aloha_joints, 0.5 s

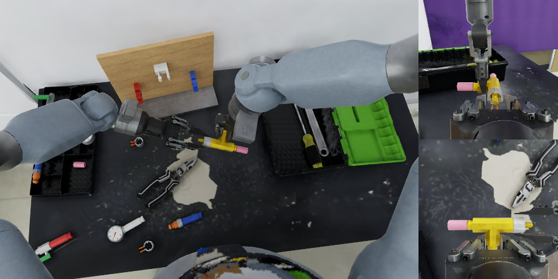R joints -122 -67 66 105 13 11 -32, 415 -62 93, 2 21 -98, 28 94 21, 24. L joints 155 53 -81 -76 -73 -32 54, 407 -9 99, -27 -89 -36, -96 29 0, 35. Camera 111 15 940, 34 -4 -94, -12 -99 0
[2.704, 0.926, -1.409, -1.324, -1.274, -0.559, 0.941, 0.34, -2.121, -1.163, 1.156, 1.834, 0.223, 0.196, -0.560, 0.23]

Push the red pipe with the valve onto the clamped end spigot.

[2.671, 0.884, -1.400, -1.318, -1.284, -0.540, 1.003, 0.37, -2.121, -1.163, 1.156, 1.834, 0.223, 0.196, -0.561, 0.00]
